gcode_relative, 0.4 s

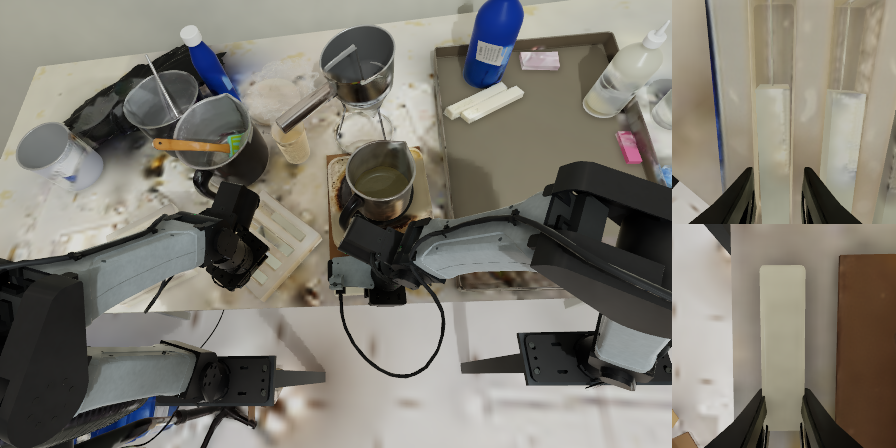R 152 25 19, 0 33 -95, 100 -2 0, 21. L 209 266 44, 11 11 -99, 74 -67 1, 30. Camera -8 8 727, 39 10 -92, -5 -99 -14

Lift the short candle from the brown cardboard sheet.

T1 G91 G1 X2.3 Y3.4 Z28.2 A0.7 B0.8 C-1.5 S8.2
T2 G91 G1 X-1.0 Y-0.4 Z16.6 A-0.9 B0.0 C-1.1 S29.6
